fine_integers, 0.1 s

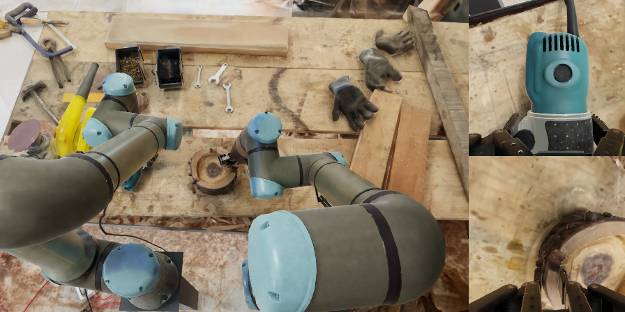R 352 6 52, 17 26 -95, -37 91 18, 21. L 361 314 36, -20 7 -98, 32 95 1, 81. Camera -109 -5 991, 46 1 -89, 2 -100 0
35184,579,5197,-5218,28569,3283,2144,36077,31430,3624,-4681,-28965,-575,8103

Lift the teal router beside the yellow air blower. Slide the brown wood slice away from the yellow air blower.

35184,579,5197,-5216,28567,3276,0,35938,31531,3150,-4704,-28932,-623,4065
